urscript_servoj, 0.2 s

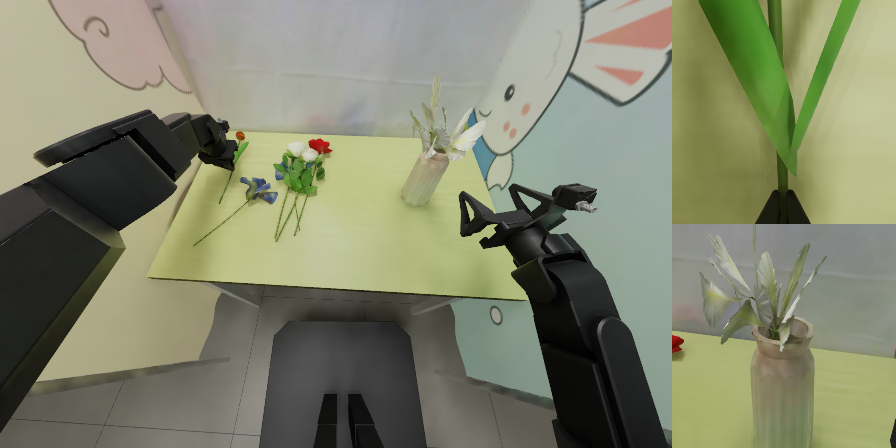R joints 21 19 -9 -129 -24 4 24, 456 -257 242, 98 18 -9, 18 -98 0, 99. L joints 63 -22 -69 11 71 -11 -60, 726 378 34, 14 -2 -99, 0 -100 2, 2. Torso joints 60. Base. Camera 217 25 550, 49 0 -87, 0 -100 0
servoj([0.3608, 0.3368, -0.1620, -2.2519, -0.4194, 0.0778, 0.4164]) # right
rq_move(3) # right
servoj([1.1058, -0.3756, -1.2120, 0.1981, 1.2466, -0.2004, -1.0425]) # left
rq_move(250) # left
set_torso([0.060])
set_base([0.000, 0.000, 0.0000])

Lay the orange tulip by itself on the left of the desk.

servoj([0.3608, 0.3368, -0.1620, -2.2590, -0.4258, 0.0721, 0.4375]) # right
rq_move(0) # right
servoj([1.1287, -0.3430, -1.1673, 0.0877, 1.1446, -0.2655, -1.0187]) # left
rq_move(255) # left
set_base([0.000, 0.000, -0.0017])
